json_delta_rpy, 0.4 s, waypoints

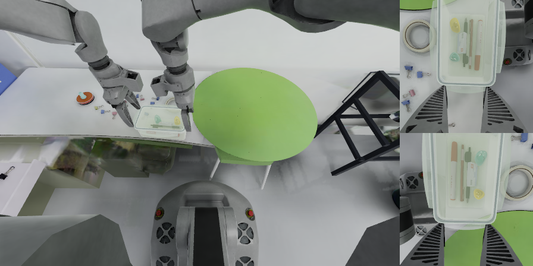R 449 67 81, -1 -10 -99, 100 -8 0, 88. L 468 299 81, -1 -7 -100, -100 7 0, 85. Base. Head 0 57. Camera 45 25 607, 54 0 -84, 0 -100 0

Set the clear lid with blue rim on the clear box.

{"right": {"position": {"x": -0.7, "y": 1.2, "z": -0.3}, "rotation": {"roll": 0.0, "pitch": 0.1, "yaw": -0.2}, "grip": 0.85}, "left": {"position": {"x": 0.0, "y": -1.5, "z": -0.2}, "rotation": {"roll": -0.2, "pitch": 0.0, "yaw": -0.4}, "grip": 0.85}}
